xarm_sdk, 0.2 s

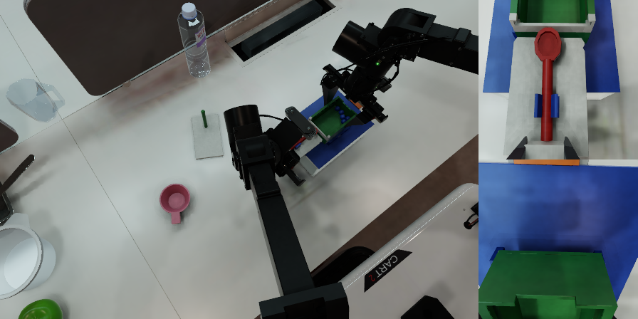R 382 -115 114, 0 22 -98, -100 -7 -2, 66. L 375 45 118, 5 -64 -77, -100 -7 0, 24. Camera 206 291 772, 30 -21 -93, -57 -82 0
right.set_servo_cartesian([382.5, -114.7, 113.8, -179.0, 12.8, -85.8])
right.set_gripper_position(633)
left.set_servo_cartesian([375.3, 45.3, 118.1, -179.7, -39.9, -86.2])
left.set_gripper_position(227)

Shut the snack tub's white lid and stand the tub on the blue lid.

right.set_servo_cartesian([385.3, -114.7, 108.2, -179.6, 11.5, -85.7])
right.set_gripper_position(498)
left.set_servo_cartesian([375.1, 48.5, 117.6, -179.7, -39.9, -86.2])
left.set_gripper_position(98)
